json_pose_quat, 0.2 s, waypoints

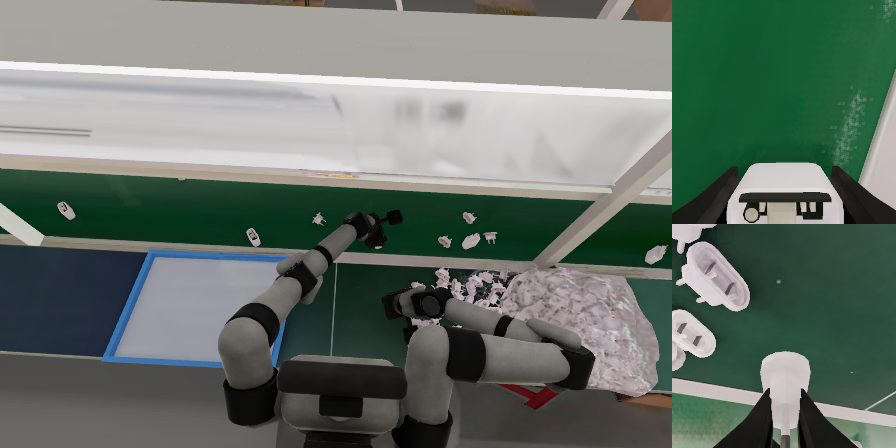R 309 -147 86, 36 13 -92, -34 94 0, 12. L 551 -105 29, 14 -41 -90, -95 -33 0, 48. Camera -83 1 1221, 49 3 -87, 6 -100 0
{"right": {"position": [0.309, -0.147, 0.086], "rotation": [0.193, -0.172, 0.965, 0.033], "gripper": 0.012}, "left": {"position": [0.551, -0.105, 0.029], "rotation": [0.130, 0.793, -0.566, 0.184], "gripper": 0.048}}

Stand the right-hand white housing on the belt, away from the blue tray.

{"right": {"gripper": 0.004}, "left": {"position": [0.550, -0.109, 0.029], "rotation": [0.133, 0.791, -0.567, 0.186], "gripper": 0.042}}
